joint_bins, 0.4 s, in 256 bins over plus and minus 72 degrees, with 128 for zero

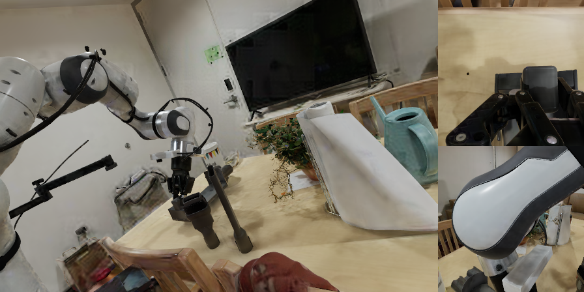R joints 32 52 5 -80 9 100 15, 435 385 93, -56 -12 -82, -25 97 3, 36. Camera 163 -553 433, 47 86 -22, 76 -52 -39

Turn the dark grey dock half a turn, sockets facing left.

130 129 128 130 106 126 96 1
